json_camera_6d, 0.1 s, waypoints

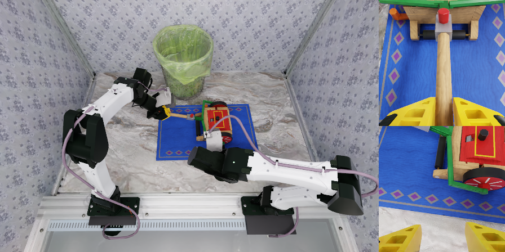R 77 94 735, -10 -20 97, 99 -14 8, 39. L -95 -55 852, 64 36 68, 5 86 -50, 14. Camera 853, -1 -50 -87
{"right": {"position": [0.077, 0.094, 0.735], "rotation": [-0.119, -0.970, -0.210, 0.987, -0.138, 0.078], "gripper": 0.039}, "left": {"position": [-0.095, -0.055, 0.852], "rotation": [0.767, -0.354, -0.535, 0.046, 0.862, -0.504], "gripper": 0.014}}

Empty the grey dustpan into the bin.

{"right": {"position": [0.077, 0.093, 0.735], "rotation": [-0.125, -0.971, -0.205, 0.987, -0.143, 0.076], "gripper": 0.040}, "left": {"position": [-0.109, -0.052, 0.843], "rotation": [0.787, -0.343, -0.513, 0.054, 0.866, -0.496], "gripper": 0.000}}
